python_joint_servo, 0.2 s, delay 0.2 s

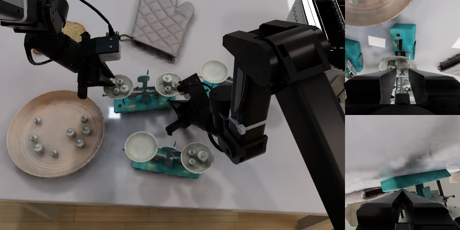R joints 21 160 55 78 -21 1, 398 -18 30, 62 64 -45, -61 76 22, 0. L joints -4 133 85 -35 37 82, 415 128 120, 1 -57 -82, 100 5 -3, 20. Camera 3 4 711, 47 -3 -88, -4 -100 1
right.servo_j([0.368, 2.785, 0.957, 1.355, -0.369, 0.009])
right.gripper.move(0.000)
left.servo_j([-0.078, 2.327, 1.482, -0.608, 0.649, 1.433])
left.gripper.move(0.020)

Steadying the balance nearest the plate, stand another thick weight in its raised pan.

right.servo_j([0.368, 2.793, 0.952, 1.310, -0.357, 0.010])
left.servo_j([-0.077, 2.331, 1.479, -0.590, 0.654, 1.433])
left.gripper.move(0.013)
